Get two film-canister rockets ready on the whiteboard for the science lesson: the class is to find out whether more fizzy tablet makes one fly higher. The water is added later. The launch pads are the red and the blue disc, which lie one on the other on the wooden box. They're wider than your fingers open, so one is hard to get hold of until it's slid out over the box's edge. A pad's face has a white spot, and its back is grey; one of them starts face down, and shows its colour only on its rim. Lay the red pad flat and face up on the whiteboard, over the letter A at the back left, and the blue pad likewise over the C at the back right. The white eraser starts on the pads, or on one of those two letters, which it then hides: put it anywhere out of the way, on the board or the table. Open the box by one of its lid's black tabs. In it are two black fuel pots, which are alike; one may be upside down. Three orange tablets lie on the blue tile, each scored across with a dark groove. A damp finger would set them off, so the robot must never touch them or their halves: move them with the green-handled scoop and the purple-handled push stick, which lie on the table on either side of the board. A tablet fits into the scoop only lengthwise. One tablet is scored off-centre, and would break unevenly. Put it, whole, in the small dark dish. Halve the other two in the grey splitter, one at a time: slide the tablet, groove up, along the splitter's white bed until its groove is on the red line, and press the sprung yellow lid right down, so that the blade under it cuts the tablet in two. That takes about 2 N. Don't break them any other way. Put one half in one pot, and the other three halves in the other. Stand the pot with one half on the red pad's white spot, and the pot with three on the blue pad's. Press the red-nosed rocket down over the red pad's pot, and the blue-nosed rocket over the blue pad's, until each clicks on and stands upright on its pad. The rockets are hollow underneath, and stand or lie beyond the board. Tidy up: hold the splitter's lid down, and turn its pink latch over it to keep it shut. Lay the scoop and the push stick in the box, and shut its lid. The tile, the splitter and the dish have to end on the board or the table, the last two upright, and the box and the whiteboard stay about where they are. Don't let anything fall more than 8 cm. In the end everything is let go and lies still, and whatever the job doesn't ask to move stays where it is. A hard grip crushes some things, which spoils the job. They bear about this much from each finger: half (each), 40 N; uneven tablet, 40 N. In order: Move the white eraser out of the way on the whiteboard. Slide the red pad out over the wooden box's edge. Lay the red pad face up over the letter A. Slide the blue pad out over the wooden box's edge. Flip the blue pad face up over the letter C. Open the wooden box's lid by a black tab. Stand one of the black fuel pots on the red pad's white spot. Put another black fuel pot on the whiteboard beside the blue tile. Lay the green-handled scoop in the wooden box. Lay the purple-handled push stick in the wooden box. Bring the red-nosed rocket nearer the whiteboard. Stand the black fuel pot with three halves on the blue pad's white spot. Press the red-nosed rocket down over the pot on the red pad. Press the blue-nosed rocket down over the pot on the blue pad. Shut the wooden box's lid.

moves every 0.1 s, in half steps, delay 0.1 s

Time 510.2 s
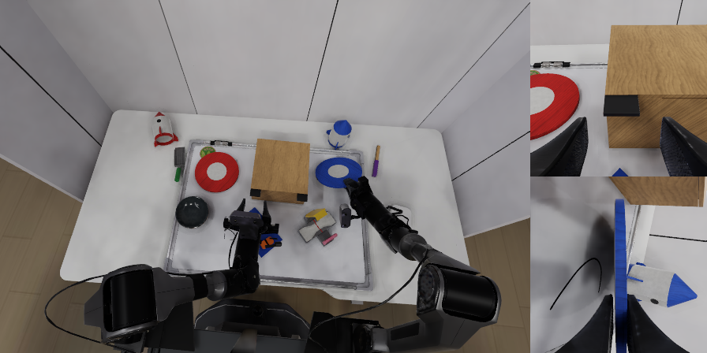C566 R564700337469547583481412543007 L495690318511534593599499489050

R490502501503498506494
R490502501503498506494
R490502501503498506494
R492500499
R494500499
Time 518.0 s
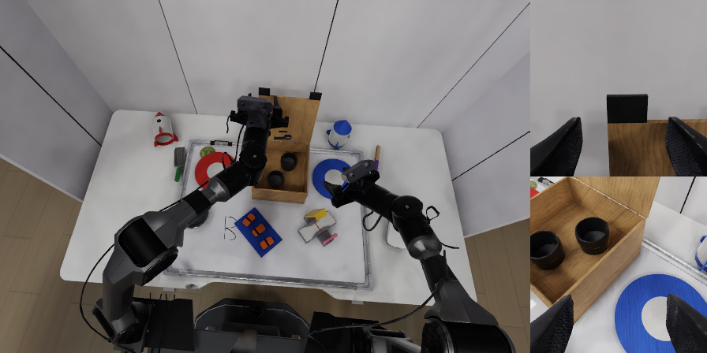C566 R549679332455562564582500557064 L500650375513519597599500487061

L563396414519556488500
L582418432513560491500
L596444447510560495500
L605484459501562506500
L609508464495566512500
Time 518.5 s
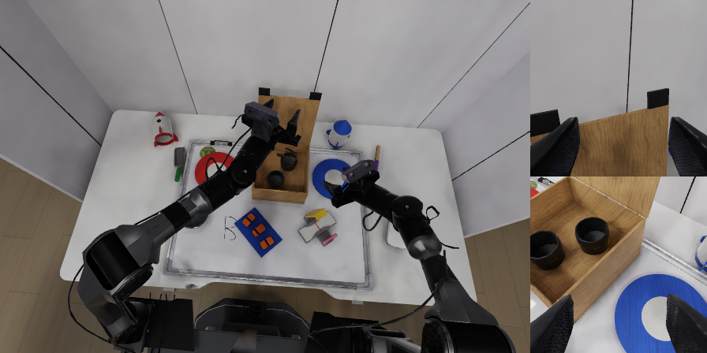C566 R549679332455562564582500557064 L516641360551514585586497449063

L592546468484562524500
L575576465477558530500
L542600470469546541500
L514610477468538549500
L479610486466524551500
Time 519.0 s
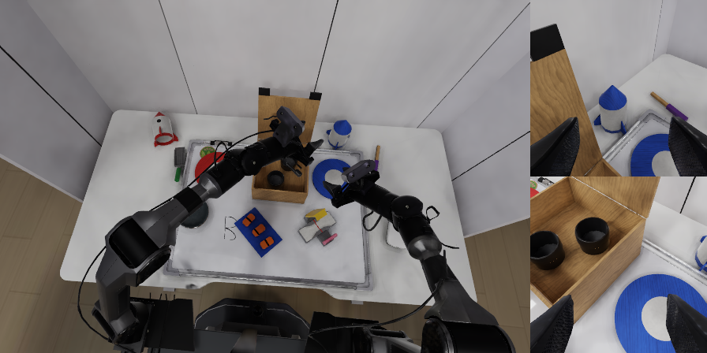C566 R549679332455562564582500557064 L532660353575541552558498419063

L457606494469514553500
L440590503472504551500
L433576510478498548500
L443546515487494535500
L458522520494494523500
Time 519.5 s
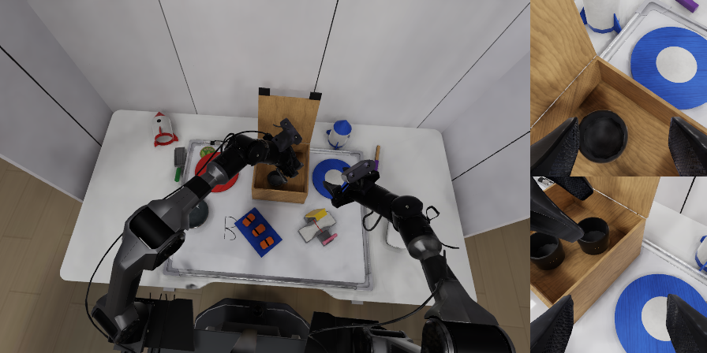C566 R549679332455562564582500557064 L522686350555578531552497414063

L480496518501496510500
L493480515506498501500
L501472514508498497500
L503470514508498495500
L505468514508498495500
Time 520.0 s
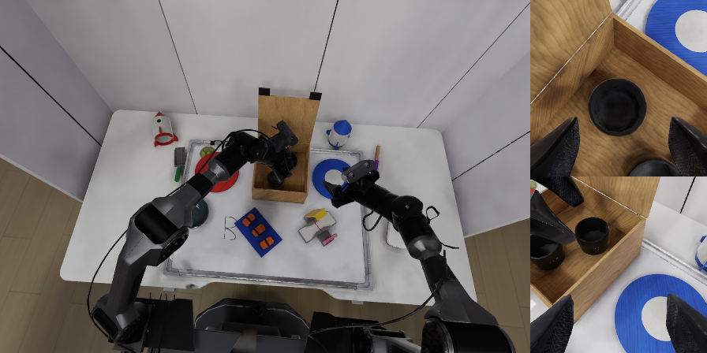C566 R549679332455562564582500557064 L517691351547584528553498415063

L505468512508500495500
L503474510508500495500
L501484506
L500488504
L500488504
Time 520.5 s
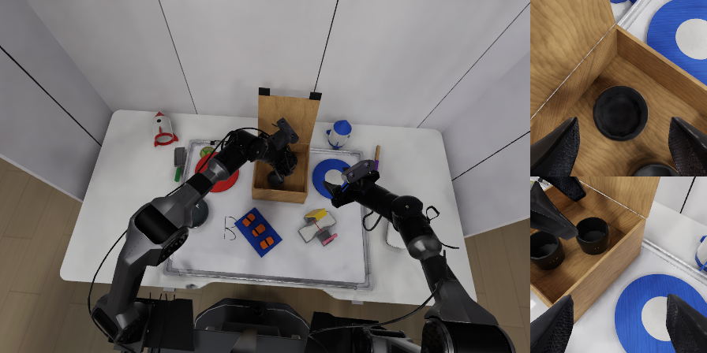C566 R549679332455562564582500557064 L518689352548582529554499416063

L500490504
L500496502
hold
hold
hold
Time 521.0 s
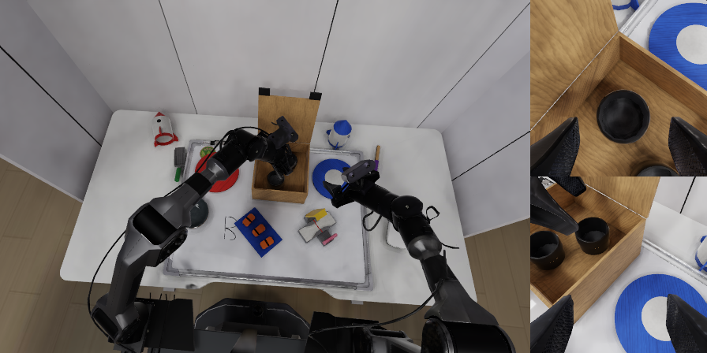C566 R549679332455562564582500557064 L518687352549581531554500416063

hold
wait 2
L507516505
L513536511502500500500
L519556514
L521574514
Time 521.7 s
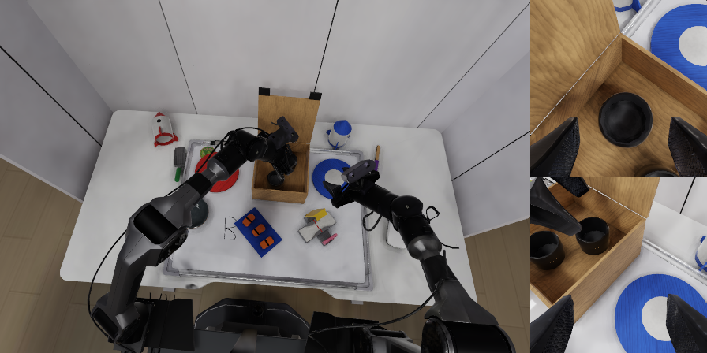C566 R549679332455562564582500557064 L518689354550581532554501416063

L517572509
L514558503
L514540497
L512540495494502503500
L507540493494502503500
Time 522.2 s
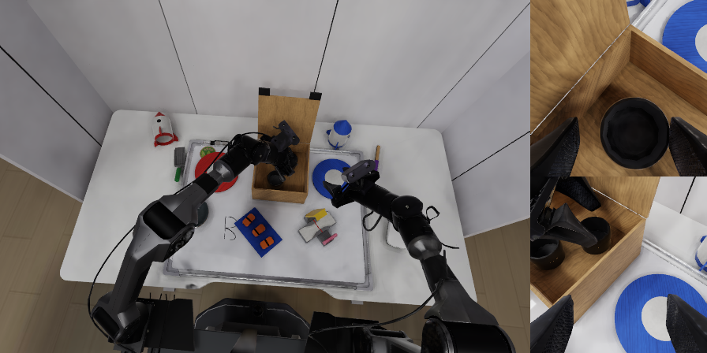C566 R549679332455562564582500557064 L520696357550580534555501416063

L505538492494502505500
L505538490494502505500
L505528492494502505500
L505518492
L505514492
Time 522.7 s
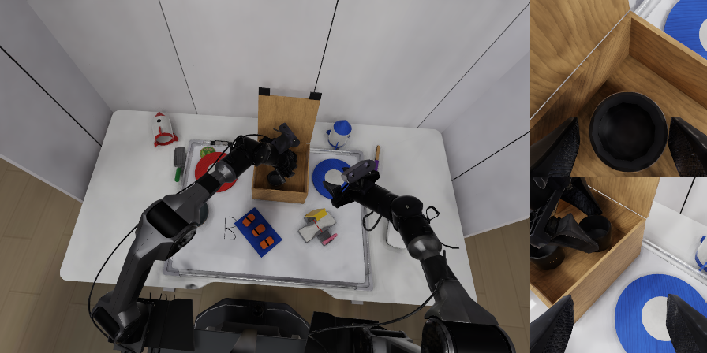C566 R549679332455562564582500557064 L521700357549581533555500416063

L505510492
L503506494498502500480
L502502496498500500480
L500500498500500500490
L500500498498500500492
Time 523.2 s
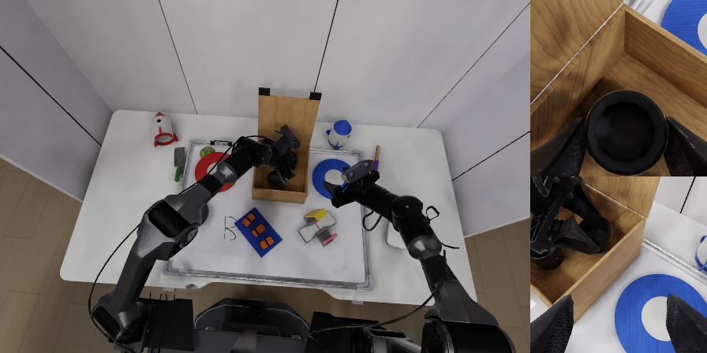C566 R549679332455562564582500557064 L521701356549581532554500416052

L500500498500500500492
L500500498500500500492
R482486498492496505500
R463470495483494510500
R437462494463498509500 L493480495
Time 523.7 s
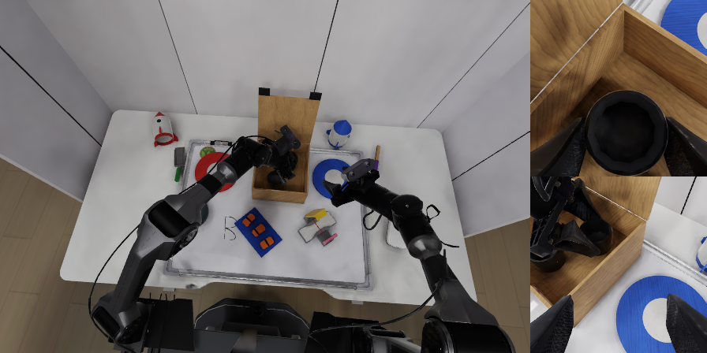C566 R548677332454562563582502558064 L521701356549581531554500416052

R419464493446502505500 L487460489498500502490
R423488493444510499500 L471434485
R435510494447516495500 L458414484498502500490
R447528497455520492500 L435408488
R456532500461520491500 L415414489502502500490
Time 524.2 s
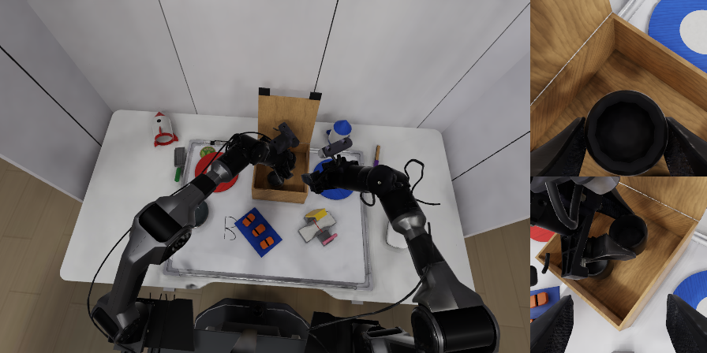C566 R532672332454578542583521551064 L518692352549582529552499415052

R462538501465524487500 L386436488
R464542501465526485500 L372450483500502498490
R461548508468540477500 L364474482
R457552514473552468500 L362490482504500496490
R450548521485564465500 L369524500506498495490
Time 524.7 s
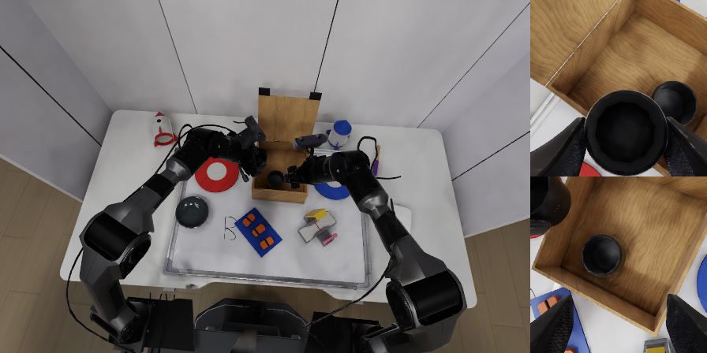C566 R523679333470591529593521529064 L494682347549583527550498414052

R446542525497568466500 L377548519510494495490
R450530523506556473500 L391572538510490495490
R451524518510544481500 L400584547510488497490
R473514510507524489500 L419584541508488499490
R490506505503512494500 L433588532504488502490
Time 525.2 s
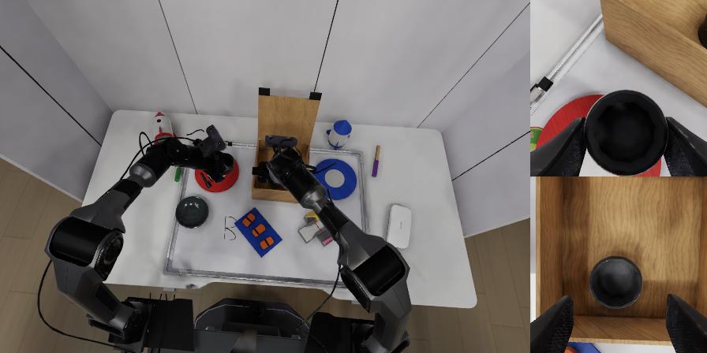C566 R510687336500595533600502492064 L471694349550581531553500415052

L455578518500490502490
R506500503 L475566508498494502490
R506502503 L484540505
R506502503 L488520505
R504502502 L491508507
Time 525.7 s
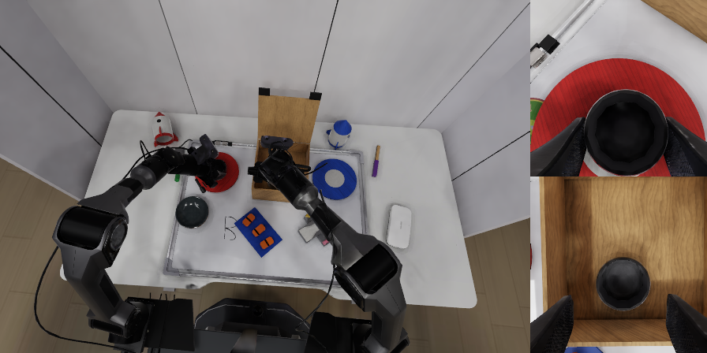C566 R509687337503594534599500490064 L465707351548582532555500417052

L489504507
L489504507
L489504507
L492504505
L496504502
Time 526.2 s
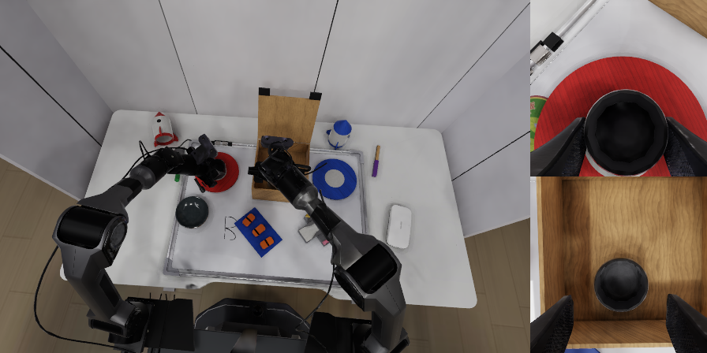C566 R510688337504594534599500490064 L464708352548582532556500417052

hold
hold
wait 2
R499520506502500502500 L496508498
R497540512 L493514495
R497560516 L494512497
